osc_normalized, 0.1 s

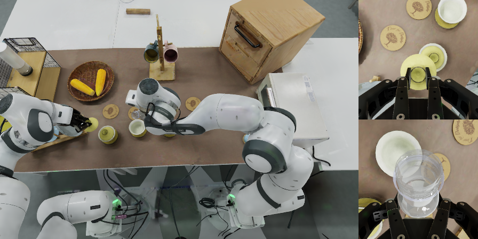R 439 135 96, 13 20 -97, 84 49 22, 62. L 367 393 181, 19 -29 -94, -84 -54 0, 28. Camera 12 -26 1025, 38 -2 -92, -4 -100 0

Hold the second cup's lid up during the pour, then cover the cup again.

[0.001, -0.003, 0.052, 0.054, 0.051, 0.001, 0.50, 0.000, 0.000, 0.000, 0.000, 0.000, 0.000, 1.00]
